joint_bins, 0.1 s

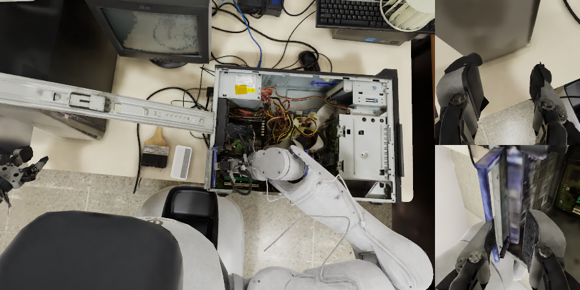R joints -23 -15 13 -127 37 30 47, 270 -120 193, -3 64 -76, 5 -76 -64, 27. L joints 146 -61 -143 -121 35 -42 -27, 251 452 205, 75 -30 -59, -36 -93 1, 45. Camera 228 -113 1025, 13 1 -99, 9 -100 1

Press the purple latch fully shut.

126 130 127 130 129 122 128 56 128 128 128 128 128 128 128 94
